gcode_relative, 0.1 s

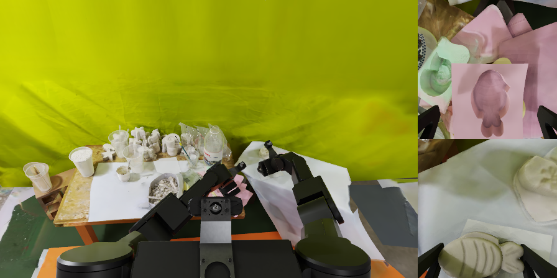R 653 -291 46, 53 27 -80, 44 -90 -1, 77. L 534 -84 76, 47 -13 -88, -77 -55 -33, 99. Camera -175 36 961, 74 -5 -67, -4 -100 3

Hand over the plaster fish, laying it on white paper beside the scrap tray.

T1 G91 G1 X-3.7 Y6.7 Z9.3 A3.1 B0.1 C0.0 S65.9
T2 G91 G1 X-3.4 Y1.4 Z6.2 A-3.4 B-0.8 C-1.9 S99.6
